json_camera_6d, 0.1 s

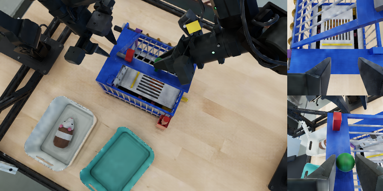R 38 -74 490, -82 17 54, 35 -59 72, 22. L -88 -123 561, 50 41 76, -43 88 -20, 34. Camera 732, 0 -22 -97
{"right": {"position": [0.038, -0.074, 0.490], "rotation": [-0.444, -0.787, -0.428, 0.352, -0.593, 0.724], "gripper": 0.022}, "left": {"position": [-0.088, -0.123, 0.561], "rotation": [0.755, 0.228, -0.615, -0.427, 0.883, -0.197], "gripper": 0.034}}

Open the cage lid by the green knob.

{"right": {"position": [0.056, -0.114, 0.474], "rotation": [-0.320, -0.891, -0.322, 0.276, -0.413, 0.868], "gripper": 0.016}, "left": {"position": [-0.088, -0.123, 0.561], "rotation": [0.755, 0.228, -0.615, -0.427, 0.883, -0.196], "gripper": 0.034}}
